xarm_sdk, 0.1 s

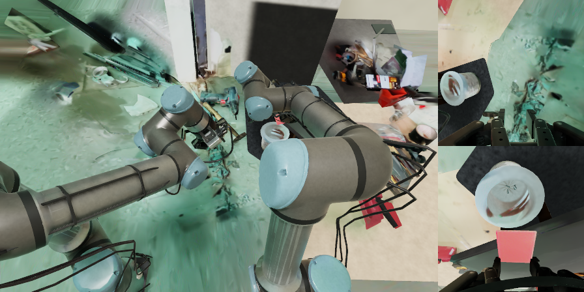R 582 -282 187, 9 -67 -74, 99 14 -1, 46. L 427 0 210, 23 -36 -91, -48 77 -42, 34. Camera -117 1 966, 57 -1 -82, 2 -100 2
right.set_servo_cartesian([582.4, -282.0, 187.3, -179.3, 42.2, 98.4])
right.set_gripper_position(445)
left.set_servo_cartesian([427.0, 0.5, 209.6, -155.1, 0.2, -148.0])
left.set_gripper_position(333)

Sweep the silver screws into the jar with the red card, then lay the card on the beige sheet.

right.set_servo_cartesian([582.5, -280.7, 208.3, -179.5, 42.1, 98.4])
right.set_gripper_position(54)
left.set_servo_cartesian([427.0, 0.4, 209.6, -155.1, 0.2, -148.0])
left.set_gripper_position(336)
